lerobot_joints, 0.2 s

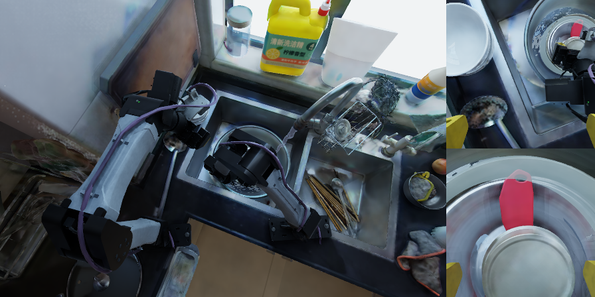R joints 48 140 59 -23 43 109, 265 -101 57, 39 -59 -71, -82 -57 2, 93. L joints -17 84 74 -59 12 26, 306 102 373, 28 -30 -91, -71 -70 1, 94. Camera -6 16 969, 37 -1 -93, -6 -100 -1
{"right_j1.pos": 48.4, "right_j2.pos": 140.3, "right_j3.pos": 59.1, "right_j4.pos": -22.9, "right_j5.pos": 43.0, "right_j6.pos": 108.8, "right_grip.pos": 99, "left_j1.pos": -17.2, "left_j2.pos": 84.0, "left_j3.pos": 74.5, "left_j4.pos": -59.0, "left_j5.pos": 11.6, "left_j6.pos": 26.0, "left_grip.pos": 100}

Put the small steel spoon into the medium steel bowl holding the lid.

{"right_j1.pos": 48.4, "right_j2.pos": 137.5, "right_j3.pos": 58.4, "right_j4.pos": -24.6, "right_j5.pos": 43.3, "right_j6.pos": 108.8, "right_grip.pos": 100, "left_j1.pos": -17.2, "left_j2.pos": 84.0, "left_j3.pos": 74.5, "left_j4.pos": -59.0, "left_j5.pos": 11.6, "left_j6.pos": 26.0, "left_grip.pos": 100}
